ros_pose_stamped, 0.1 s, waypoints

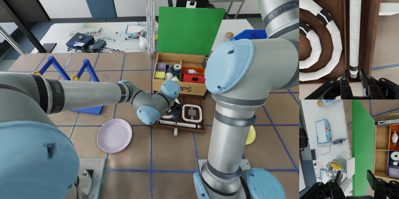R 804 -208 473, 42 -5 -91, -90 13 -42, 60. L 331 -17 43, 2 19 -98, -99 14 1, 28. Camera 1 -5 750, 55 3 -83, 1 -100 -2
right_pose: {position: {x: 0.8036, y: -0.2078, z: 0.4732}, orientation: {x: -0.640, y: 0.738, z: -0.161, w: 0.143}}
right_gripper: {position: 0.0597}
left_pose: {position: {x: 0.3313, y: -0.0171, z: 0.0430}, orientation: {x: -0.652, y: 0.752, z: 0.065, w: 0.072}}
left_gripper: {position: 0.0281}

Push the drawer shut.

right_pose: {position: {x: 0.8038, y: -0.2079, z: 0.4730}, orientation: {x: -0.640, y: 0.737, z: -0.166, w: 0.141}}
right_gripper: {position: 0.0603}
left_pose: {position: {x: 0.3223, y: -0.0098, z: 0.0854}, orientation: {x: -0.653, y: 0.752, z: 0.062, w: 0.071}}
left_gripper: {position: 0.0125}
